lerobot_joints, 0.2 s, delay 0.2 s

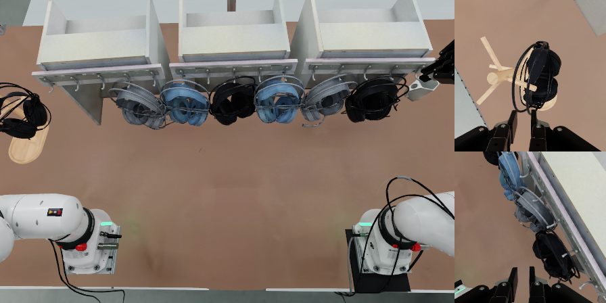R joints 7 -50 -7 -135 11 95 -62, 324 -471 485, 16 28 -95, 90 -43 3, 18. L joints 1 -31 28 -135 23 117 46, 372 807 366, 11 18 -98, -45 -87 -21, 21. Camera -92 16 1048, 36 1 -93, 0 -100 -1
{"right_j1.pos": 7.3, "right_j2.pos": -49.7, "right_j3.pos": -6.8, "right_j4.pos": -134.5, "right_j5.pos": 10.8, "right_j6.pos": 94.9, "right_j7.pos": -61.9, "right_grip.pos": 21, "left_j1.pos": 0.7, "left_j2.pos": -30.6, "left_j3.pos": 28.2, "left_j4.pos": -135.0, "left_j5.pos": 23.0, "left_j6.pos": 117.2, "left_j7.pos": 45.8, "left_grip.pos": 24}

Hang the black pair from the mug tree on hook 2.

{"right_j1.pos": 7.3, "right_j2.pos": -49.7, "right_j3.pos": -6.8, "right_j4.pos": -134.5, "right_j5.pos": 10.8, "right_j6.pos": 94.9, "right_j7.pos": -61.9, "right_grip.pos": 20, "left_j1.pos": 0.8, "left_j2.pos": -26.3, "left_j3.pos": 31.7, "left_j4.pos": -140.5, "left_j5.pos": 24.0, "left_j6.pos": 127.6, "left_j7.pos": 46.4, "left_grip.pos": 24}
